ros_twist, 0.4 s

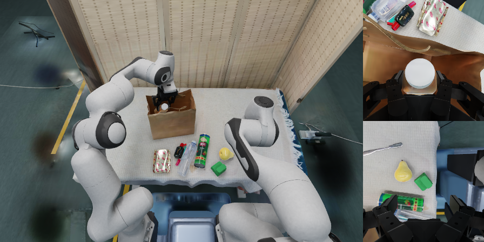R 326 -245 306, -4 3 -100, -100 2 4, 85. L 582 145 248, -27 8 -96, -38 91 18, 51. Camera -131 27 1205, 55 1 -84, 4 -100 1

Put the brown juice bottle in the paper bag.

right_twist: {linear: {x: 0.000, y: 0.000, z: 0.000}, angular: {x: 0.00, y: 0.00, z: 0.00}}
right_gripper: {position: 0.085}
left_twist: {linear: {x: 0.002, y: 0.027, z: -0.127}, angular: {x: -0.10, y: -0.02, z: -0.33}}
left_gripper: {position: 0.011}
